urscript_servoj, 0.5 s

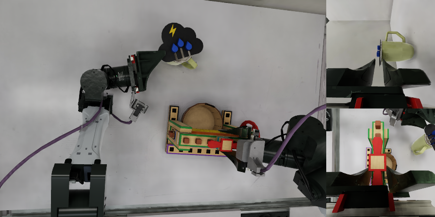R joints 23 100 81 -39 -47 -51, 339 -48 168, 5 82 -58, 100 -5 1, 46. L joints -4 142 87 64 77 84, 557 125 124, 19 -98 1, 3 0 -100, 21. Camera 449 208 702, -5 -17 -98, 4 -99 16
servoj([0.3988, 1.7403, 1.4199, -0.6767, -0.8249, -0.8824]) # right
rq_move(119) # right
servoj([-0.0633, 2.4799, 1.5137, 1.1126, 1.3401, 1.4693]) # left
rq_move(192) # left

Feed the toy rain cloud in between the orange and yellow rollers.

servoj([0.4097, 1.7218, 1.4621, -0.6761, -0.8624, -0.8409]) # right
servoj([-0.0799, 2.4804, 1.5120, 1.0853, 1.3258, 1.4986]) # left
rq_move(190) # left
